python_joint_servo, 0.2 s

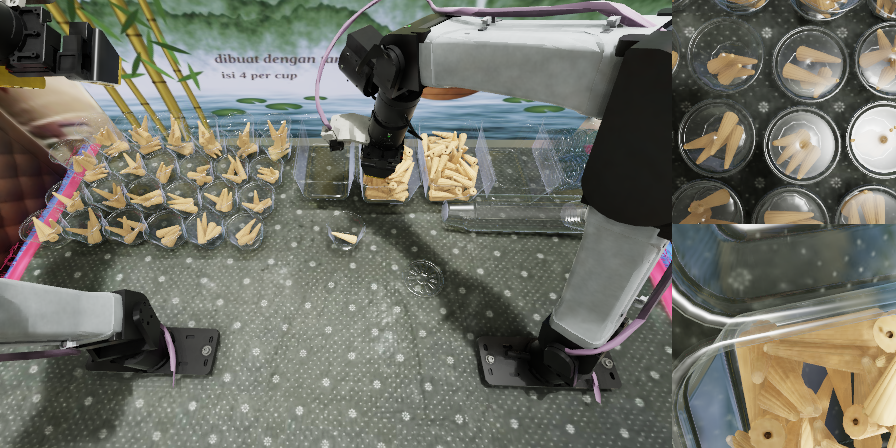R joints 40 112 92 -59 2 -44, 323 -49 109, 17 9 -98, 98 -13 16, 24. L joints 14 77 98 -83 7 11, 275 357 314, 47 -1 -88, 2 -100 2, 94. Camera -81 4 552, 52 3 -85, 3 -100 -2
right.servo_j([0.694, 1.955, 1.607, -1.031, 0.033, -0.762])
right.gripper.move(0.024)
left.servo_j([0.238, 1.349, 1.707, -1.455, 0.116, 0.187])
left.gripper.move(0.094)

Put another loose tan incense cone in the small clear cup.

right.servo_j([0.646, 1.999, 1.658, -1.067, 0.068, -0.841])
